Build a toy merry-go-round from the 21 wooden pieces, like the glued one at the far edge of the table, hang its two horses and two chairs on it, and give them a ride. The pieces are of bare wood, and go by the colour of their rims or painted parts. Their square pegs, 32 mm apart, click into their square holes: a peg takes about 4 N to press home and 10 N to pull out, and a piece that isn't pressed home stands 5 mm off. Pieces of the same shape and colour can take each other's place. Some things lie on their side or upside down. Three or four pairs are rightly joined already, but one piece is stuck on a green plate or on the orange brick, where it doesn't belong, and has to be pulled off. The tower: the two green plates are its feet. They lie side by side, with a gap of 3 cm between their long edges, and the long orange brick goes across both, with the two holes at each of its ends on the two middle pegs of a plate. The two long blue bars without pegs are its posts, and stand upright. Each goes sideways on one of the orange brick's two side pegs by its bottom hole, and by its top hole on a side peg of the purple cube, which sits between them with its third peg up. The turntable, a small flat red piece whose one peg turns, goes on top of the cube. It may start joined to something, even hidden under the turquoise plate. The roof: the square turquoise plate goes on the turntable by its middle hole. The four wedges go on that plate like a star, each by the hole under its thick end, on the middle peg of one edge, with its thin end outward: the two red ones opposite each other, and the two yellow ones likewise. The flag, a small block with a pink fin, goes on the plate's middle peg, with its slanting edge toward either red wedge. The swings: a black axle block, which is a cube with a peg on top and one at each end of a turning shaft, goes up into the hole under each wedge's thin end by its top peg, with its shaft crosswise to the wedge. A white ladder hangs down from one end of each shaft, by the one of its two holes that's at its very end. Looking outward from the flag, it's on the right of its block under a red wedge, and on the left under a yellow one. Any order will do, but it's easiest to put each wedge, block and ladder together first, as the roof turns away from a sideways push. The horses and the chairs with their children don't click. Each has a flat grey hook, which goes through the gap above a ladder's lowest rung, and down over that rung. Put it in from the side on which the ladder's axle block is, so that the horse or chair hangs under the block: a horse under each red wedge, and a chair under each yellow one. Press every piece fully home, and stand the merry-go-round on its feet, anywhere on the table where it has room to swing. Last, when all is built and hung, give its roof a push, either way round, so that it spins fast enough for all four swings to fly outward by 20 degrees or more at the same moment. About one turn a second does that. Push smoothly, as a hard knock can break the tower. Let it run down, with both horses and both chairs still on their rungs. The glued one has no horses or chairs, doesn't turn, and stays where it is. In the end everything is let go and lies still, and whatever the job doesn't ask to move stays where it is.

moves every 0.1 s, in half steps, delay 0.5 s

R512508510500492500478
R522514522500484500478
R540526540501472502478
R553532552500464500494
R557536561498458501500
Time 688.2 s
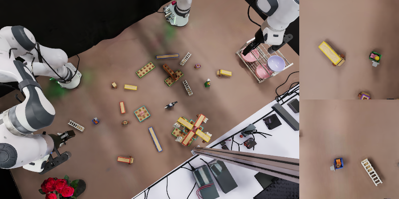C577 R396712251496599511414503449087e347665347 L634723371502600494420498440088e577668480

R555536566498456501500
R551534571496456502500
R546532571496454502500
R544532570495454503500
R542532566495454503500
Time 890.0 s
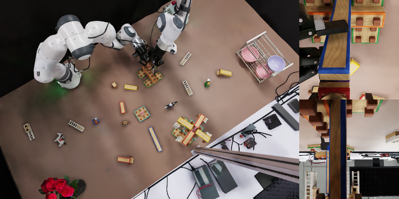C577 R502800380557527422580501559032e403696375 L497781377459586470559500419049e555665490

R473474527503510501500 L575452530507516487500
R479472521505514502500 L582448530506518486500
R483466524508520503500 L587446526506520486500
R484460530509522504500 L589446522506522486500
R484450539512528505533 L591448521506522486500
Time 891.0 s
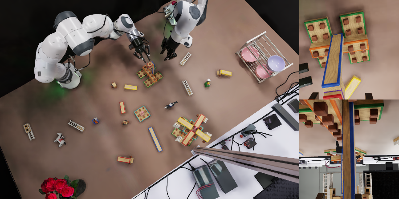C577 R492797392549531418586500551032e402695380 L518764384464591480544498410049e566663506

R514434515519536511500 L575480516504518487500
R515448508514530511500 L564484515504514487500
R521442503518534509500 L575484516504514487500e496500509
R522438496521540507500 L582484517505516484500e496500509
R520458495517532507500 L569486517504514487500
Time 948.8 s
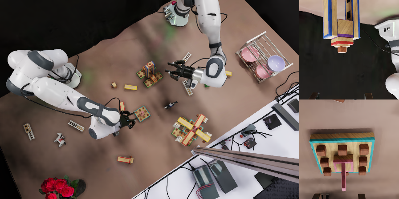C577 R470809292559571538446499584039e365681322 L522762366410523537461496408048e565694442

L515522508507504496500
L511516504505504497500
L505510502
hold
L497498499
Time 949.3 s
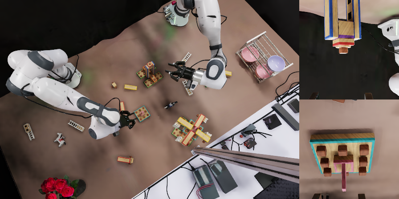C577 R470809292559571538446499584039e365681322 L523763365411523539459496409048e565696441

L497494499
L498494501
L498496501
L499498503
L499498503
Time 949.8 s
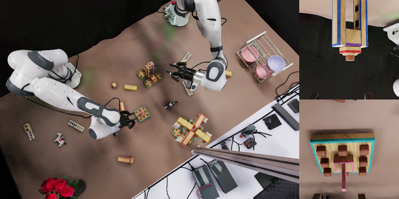C577 R470809292559571538446499584039e365681322 L525766366412523542457499410048e566698439

L499498503
L499498503
L499498503
L499498503
L499498503
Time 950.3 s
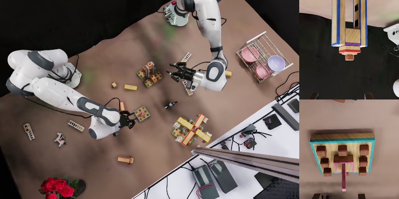C577 R470809292559571538446499584039e365681322 L525766366412524542456499410048e566698439

L499498503
L499498503
hold
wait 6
R505510506
R512522510
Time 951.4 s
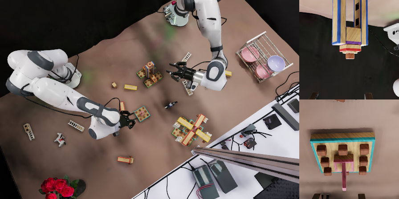C577 R470809292559571538446499584039e365681322 L525765366412523542457500410048e566698439

R524540517
R535556521
R542566521
R550568520
R546552511
R547544504
R543536501500504496500
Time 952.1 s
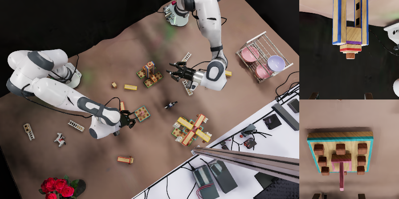C577 R470809293559571539445499584039e365681321 L525765366412523542457500410048e566698439

R540532500500506496500
R536528500500506496500
R535526498501506497500
R533524499501508497500
R535524498501508497500
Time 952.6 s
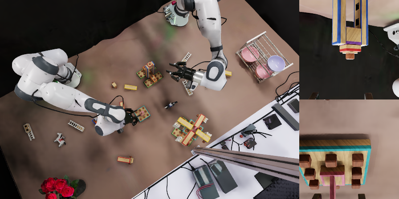C577 R474819299557572540444499583039e370687317 L525765366412524542457500410048e566698439

R533526499499508498500
R532526502499508498500
R531524500501508497500
R529520499501508497500
R525518496501506497500
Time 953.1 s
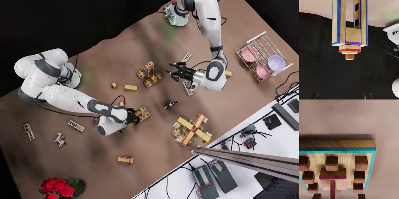C577 R477821300557572540443499582039e371689315 L525765366412524542457500410048e566698439

R524516495501508497500
R521514494499506498500
R520514495499506498500
R521514496499506498500
R519514497499506498500
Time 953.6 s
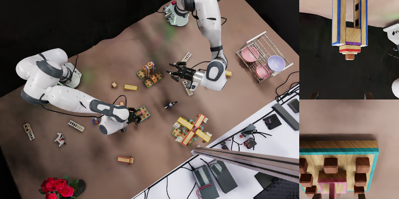C577 R479823301557572540443499582039e373691315 L525765366412524542457500410048e566698439

R512512496
R504508496
R499502494
R497498495
R496494497
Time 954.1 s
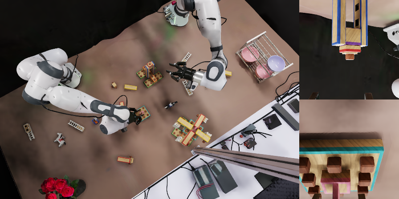C577 R480824300558571539444499583039e374692314 L525765366412524542457500410048e566698439

R498494501
R497494504
R497494504
R497494504
R497494504
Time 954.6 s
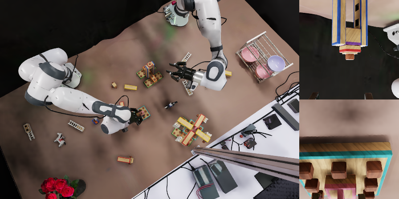C577 R482826300559571538446500584039e375694314 L525765366412524542457500410048e566698439

R497494504
R497494504
R497496504
R496496502
R496496502
R496496502
R496496502
R495496503
R495498503
R495500503
R495502503
R496502502
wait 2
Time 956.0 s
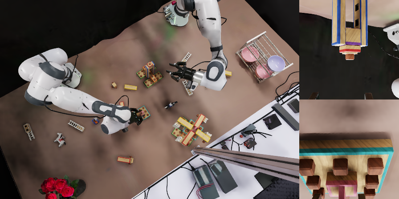C577 R482825300559571538446500584039e375693314 L525765366412524542457499410048e566698439

R499500498500500500460
R499500498500500500460
R500500500500500500461
R500500500502500499477
R500500500502500499493
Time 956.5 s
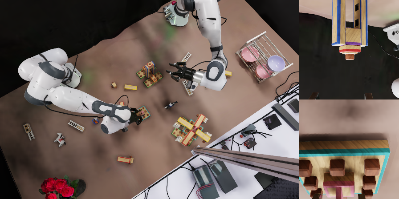C577 R482825300559571538446500584039e375693314 L525765366412524542457499410048e566698439

R500500500502500499494
R500500500500500500494
hold
hold
hold
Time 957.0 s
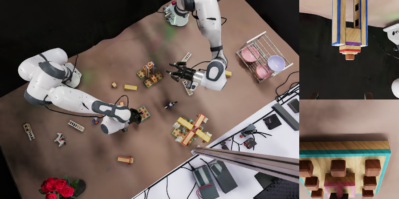C577 R481825300559571538446500584006e375692315 L525765366412524542457499410048e566698439

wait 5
R500482500
R500462500
R501440502
R500422504
R500402518
R498392532501498502494
R499376552
R502368566500494504494
R504362576498494505494
R504360580498494505494
R503364581496494506494
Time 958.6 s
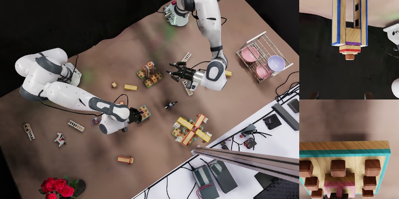C577 R483815300560570539445501584006e372687319 L525765366412524542457499410048e566698439

R502366580496494506494
R502370580495494507494
R503374581495494507494
R504384585495496507494
R505394591495496507494
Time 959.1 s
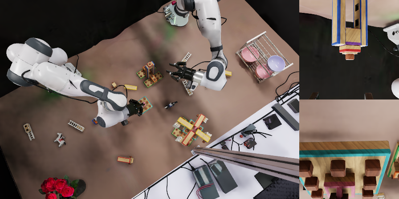C577 R486790312560569542442500582006e366675334 L525765366412524542457499410048e566698439

R506414589495496507494
R507430586495496507494
R510448582495496507494
R511460580496498506494
R513470579496498504494
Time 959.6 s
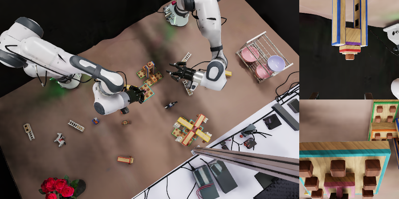C577 R488766328558568544439500580006e359667352 L525765366412524542457499410048e566698439

R513476581496498504494
R517484583
R521488583496500502494
R523496582
R524500580
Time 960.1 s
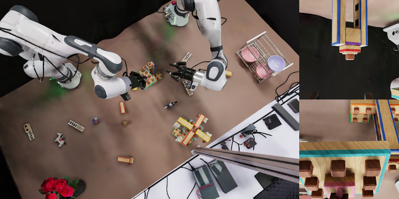C577 R490754344556569545437500578006e354664363 L525765366412524542457499410048e566698439

R521498556
R521498547497504499494
R522498540
R523498538
R523498533
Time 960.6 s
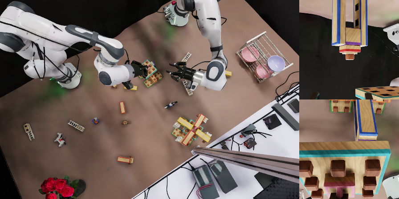C577 R492753361552571547434499575006e352664368 L525765366412524542457499410048e566698439

R524498530
R524498526
R526498521501504497494
R526496521
R527496518
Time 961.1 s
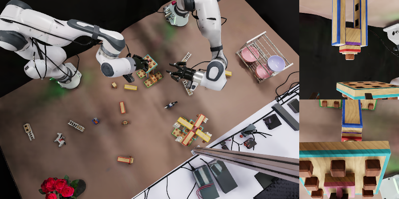C577 R493755372551572547433500574006e353664370 L525765366412524542457499410048e566698439

R529496517
R530498519
R530498519505504497494
R530496514505502497494
R530494510
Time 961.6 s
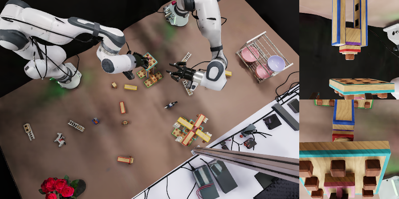C577 R493756377551573546433501574006e352664371 L525765366412524542457499410048e566698439

R530494505
R530494505
R530492505
R530492505
R525492505
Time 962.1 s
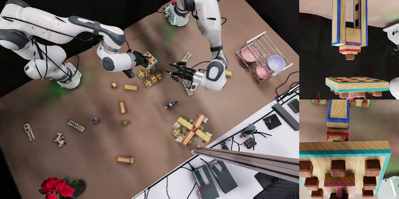C577 R493757379551573546433501574006e353664371 L525765366412524542457499410048e566698439

R518494504
R510496502
hold
hold
R494498501
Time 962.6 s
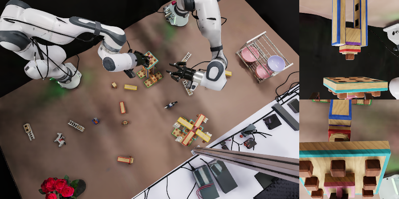C577 R495757379552572546433501575006e354664369 L525765366412524542457499410048e566698439

R493500499
R493500499
R494500496
R494500496
R494500496
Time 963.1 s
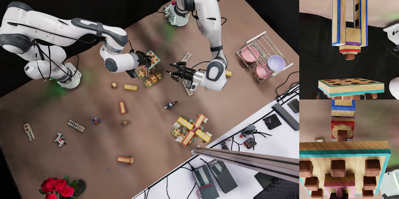C577 R497756380553571547434499575006e356665367 L525765366412524542457499410048e566698439

R494500496
R494500496
R494500496
R494500496
R494500496
R494500496
R494500496
R495502498
R495502498
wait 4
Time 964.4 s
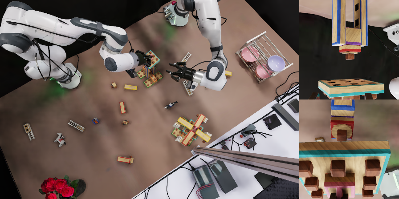C577 R497756380553571547434500575006e355665368 L525765366412524542457499410048e566698439

hold
R502508499500504500494
R502518499502508499494
R502528499502510499494
R504534503502510499494
R507528510504508498494
R510524515505506497494
R513522516507504496494
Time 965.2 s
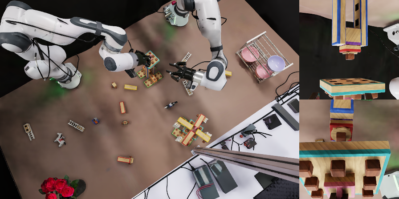C577 R496756380553571546434500575006e355665368 L525765366412524542457499410048e566698439

R516518514507504496494
R516520514507502496494
R519520515507502496494
R519522515509500496494
R520522517509500496494
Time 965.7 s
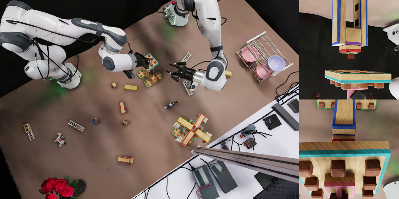C577 R495761378554573542437501578006e355665369 L525765366412524542457499410048e566698439

R521520516509500496494
R521518516506500495494
R521516516506498495494
R521514516506498495494
R520512517506498495494
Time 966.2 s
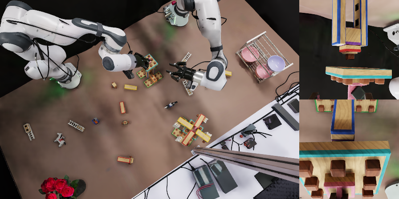C577 R494763377554574541438501579006e355665368 L525765366412524542457499410048e566698439

R521512514506498495494
R521512514506498495494
R520510513506498495494
R518506509504498496494
R514500506
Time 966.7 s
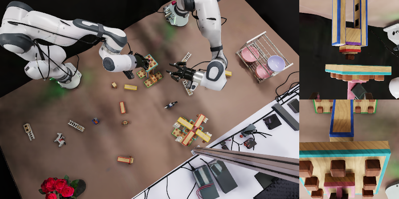C577 R494764378554574541439500579006e356665368 L525765366412524542457499410048e566698439

R511496504
R505494502
R500494500
R496496500
R494498501
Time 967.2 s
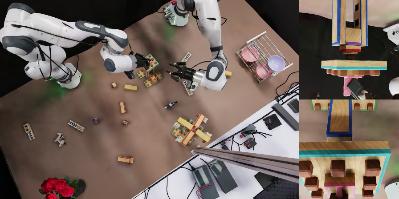C577 R496766379555572543438500579006e358665366 L525765366412524542457499410048e566698439

R493498499
R495500498
R495500498
R495500498
R495500498
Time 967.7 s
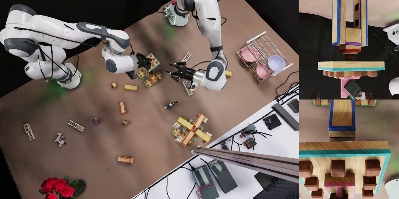C577 R497766379555571544438500579006e360666364 L525765366412524542457499410048e566698439

R495500498
R495500498
R495500498
R493500499
R493500499
R495500498
R495498498
R497498499
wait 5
R500502500
R500504500
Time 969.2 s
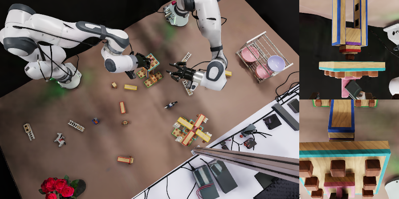C577 R497765379555571543438500579006e359665365 L525765366412524542457499410048e566698439

R500504500
R502504499
R503504501
R503506501
R503506501
R503506501
R504506500
R504504500
R504504500
R504504500
R504504500
R504504500
R504504500
R505504502
R505504502
R505504502
R504502500
R504502500
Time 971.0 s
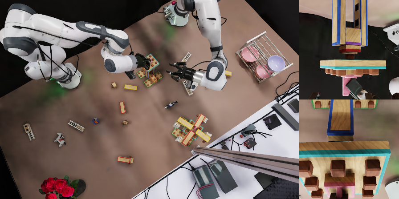C577 R496766379555571543438500579006e359665365 L525765366412524542457499410048e566698439

R503502501
R503502501
hold
hold
R502494499
R502492499
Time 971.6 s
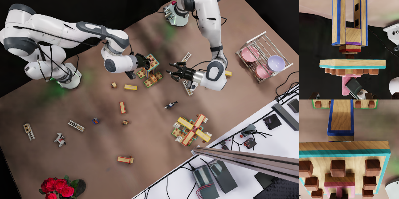C577 R496766379555571543438500579006e359665365 L525765366412524542457499410048e566698439

R502492499
R502494499
R502494499
R500494500
R500496500
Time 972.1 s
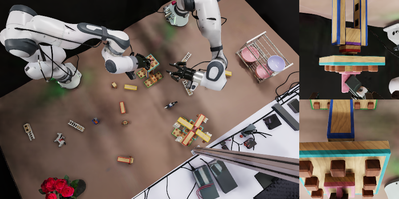C577 R497767379555571544438500579006e360666364 L525765366412524542457499410048e566698439

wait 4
R496500500
R494500501
R494500501
R494500501
R494502501
R494502501
R494504501
R494506501
R494508501
R494508501
R494508501
R496508500
R496508500
R496508500
R497506499
hold
hold
hold
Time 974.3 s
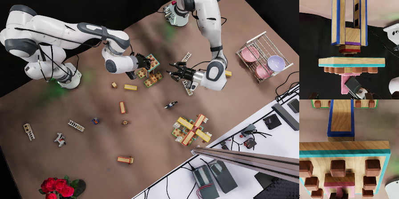C577 R497767379555571544438500579006e360666364 L525765366412524542457499410049e566698439

hold
R500504500
R500506500
R500512500
R500518500
R500524500
R500530500
R500536500
R500540500
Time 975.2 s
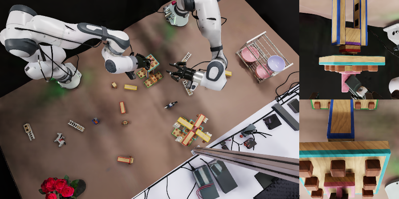C577 R497768379555571543438500579006e360666364 L525765366412524542457499410049e566698439

R500538500
R502534499
R500532500
R500532500
R500532500
